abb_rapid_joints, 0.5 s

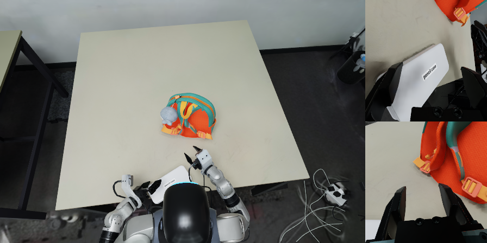R joints -15 -28 14 -33 27 43 7, 309 -31 111, 75 61 -26, 63 -78 3, 46. L joints 32 42 12 -41 -92 35 -1, 179 131 81, 71 -56 -44, -6 -66 75, 82. Camera 6 5 1004, 45 0 -89, -1 -100 0
T_ROB_R: MoveAbsJ [-15.2,-28.2,14.4,-33.0,26.5,42.8,6.6], vmax, fine, tool0;
T_ROB_R: g_MoveTo 46.5;
T_ROB_L: MoveAbsJ [32.3,42.5,12.1,-41.1,-92.3,34.7,-1.1], vmax, fine, tool0;
T_ROB_L: g_MoveTo 81.7;

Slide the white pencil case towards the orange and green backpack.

T_ROB_R: MoveAbsJ [-29.3,-1.9,20.9,-5.9,8.1,25.0,-22.0], vmax, fine, tool0;
T_ROB_R: g_MoveTo 70.2;
T_ROB_L: MoveAbsJ [23.5,39.2,1.5,-36.2,-82.3,33.1,3.4], vmax, fine, tool0;
T_ROB_L: g_MoveTo 82.8;
